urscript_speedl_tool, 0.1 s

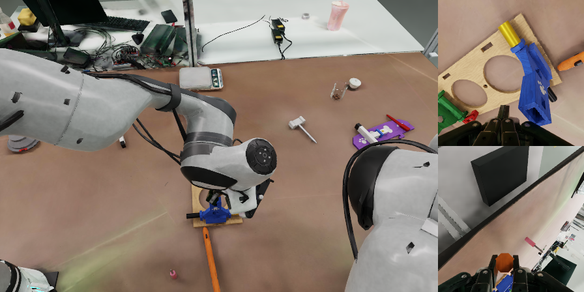R 24 792 19, -56 51 65, -71 -70 -6, 22. L -17 730 416, -28 91 32, -48 15 -86, 1. Camera 857, 0 79 62, 100 0 0

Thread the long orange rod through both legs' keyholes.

speedl(in_tool([-0.013, -0.001, 0.014, 0.03, -0.26, -0.04]), a=5) # right
rq_move(255) # right
speedl(in_tool([0.006, 0.015, -0.003, 0.00, 0.00, 0.00]), a=5) # left
rq_move(255) # left
